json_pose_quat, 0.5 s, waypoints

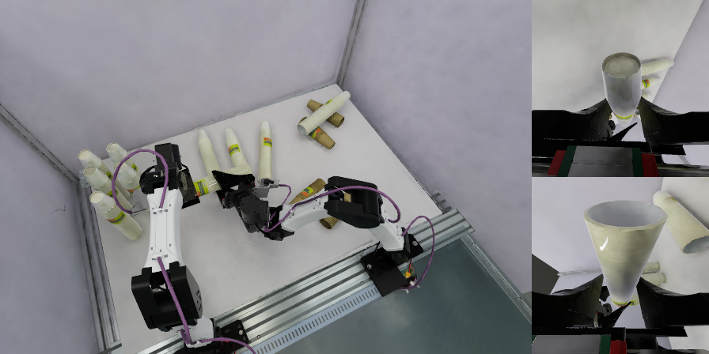R 401 111 186, 100 4 -1, -2 14 -99, 62. L 397 200 191, 41 3 -91, 91 -4 40, 49. Camera -98 181 1002, 47 -22 -86, -43 -90 0
{"right": {"position": [0.401, 0.111, 0.186], "rotation": [0.541, -0.478, 0.525, -0.450], "gripper": 0.062}, "left": {"position": [0.397, 0.200, 0.191], "rotation": [0.132, 0.704, 0.679, 0.161], "gripper": 0.049}}

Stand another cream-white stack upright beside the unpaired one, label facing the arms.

{"right": {"position": [0.401, 0.110, 0.193], "rotation": [0.549, -0.469, 0.529, -0.446], "gripper": 0.085}, "left": {"position": [0.397, 0.202, 0.187], "rotation": [0.131, 0.703, 0.680, 0.161], "gripper": 0.032}}
